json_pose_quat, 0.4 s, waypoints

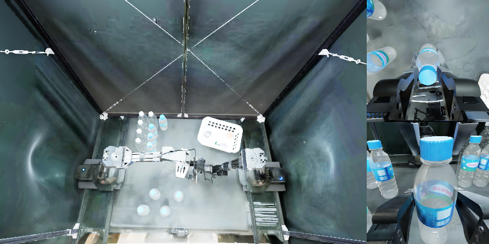R 13 18 119, 2 100 -2, 100 -2 1, 48. L 14 7 191, 0 2 -100, 99 -16 0, 28. Camera -230 13 1252, 45 -1 -90, 1 -100 2
{"right": {"position": [0.013, 0.018, 0.119], "rotation": [0.487, -0.507, -0.502, -0.504], "gripper": 0.048}, "left": {"position": [0.014, 0.007, 0.191], "rotation": [0.007, -0.763, -0.646, -0.005], "gripper": 0.028}}

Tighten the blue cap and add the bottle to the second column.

{"right": {"rotation": [0.487, -0.507, -0.502, -0.505], "gripper": 0.028}, "left": {"position": [0.015, 0.004, 0.194], "rotation": [0.003, -0.949, -0.314, 0.000], "gripper": 0.015}}
